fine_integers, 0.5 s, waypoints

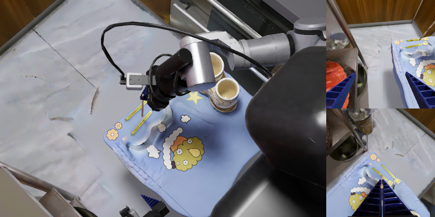R 420 -28 243, 37 40 -84, 72 -69 0, 4. L 232 223 206, 80 -11 -60, -12 -99 1, 103. Camera 126 197 1347, 20 -21 -96, -73 -69 0
42047,-2769,24287,-25880,-11010,-7644,410,23228,22325,20551,27426,-1622,13781,10340

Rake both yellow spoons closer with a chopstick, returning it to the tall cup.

43241,111,22132,-25916,-10998,-7668,0,23228,22325,20552,27426,-1622,13781,10340
